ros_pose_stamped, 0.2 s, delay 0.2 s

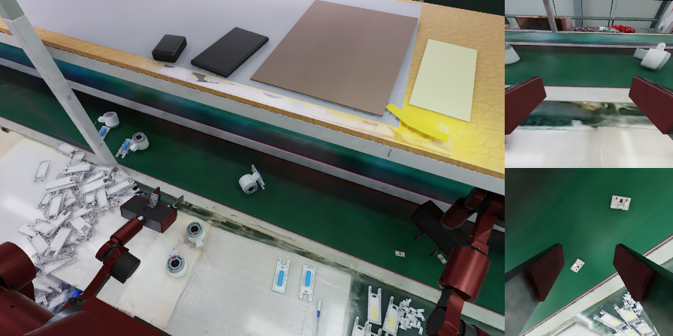R 646 -427 65, 2 -6 -100, -64 -76 3, 54. L 463 426 79, 93 1 -37, 2 -100 2, 92. Camera 84 -66 952, 56 25 -79, 40 -91 0
right_pose: {position: {x: 0.6465, y: -0.4267, z: 0.0649}, orientation: {x: 0.939, y: -0.342, z: 0.021, w: 0.024}}
right_gripper: {position: 0.0540}
left_pose: {position: {x: 0.4632, y: 0.4256, z: 0.0787}, orientation: {x: 0.828, y: 0.015, z: 0.560, w: 0.003}}
left_gripper: {position: 0.0916}

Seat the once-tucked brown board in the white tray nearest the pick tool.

right_pose: {position: {x: 0.6609, y: -0.5099, z: 0.0773}, orientation: {x: 0.918, y: -0.397, z: 0.016, w: 0.009}}
right_gripper: {position: 0.0544}
left_pose: {position: {x: 0.4630, y: 0.4256, z: 0.0785}, orientation: {x: 0.829, y: 0.015, z: 0.560, w: 0.003}}
